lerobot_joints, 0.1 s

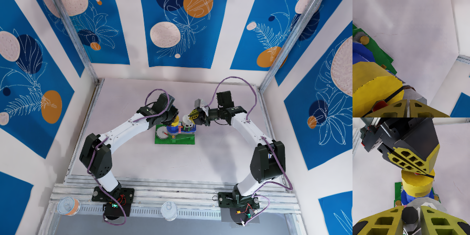R joints 17 94 75 -32 -58 -44, 338 -62 226, 7 91 -41, 99 -9 -4, 12. L joints -38 94 80 -31 0 -90, 366 22 205, 55 -43 -72, 57 -44 69, 0. Camera -165 18 991, 55 0 -84, 4 -100 3
{"right_j1.pos": 16.8, "right_j2.pos": 93.8, "right_j3.pos": 74.8, "right_j4.pos": -31.5, "right_j5.pos": -57.6, "right_j6.pos": -44.2, "right_grip.pos": 13, "left_j1.pos": -37.6, "left_j2.pos": 94.4, "left_j3.pos": 80.3, "left_j4.pos": -30.9, "left_j5.pos": 0.2, "left_j6.pos": -90.5, "left_grip.pos": 0}

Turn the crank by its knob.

{"right_j1.pos": 19.4, "right_j2.pos": 91.9, "right_j3.pos": 70.3, "right_j4.pos": -28.8, "right_j5.pos": -54.4, "right_j6.pos": -40.1, "right_grip.pos": 6, "left_j1.pos": -37.4, "left_j2.pos": 95.0, "left_j3.pos": 79.5, "left_j4.pos": -33.1, "left_j5.pos": 0.5, "left_j6.pos": -90.4, "left_grip.pos": 0}
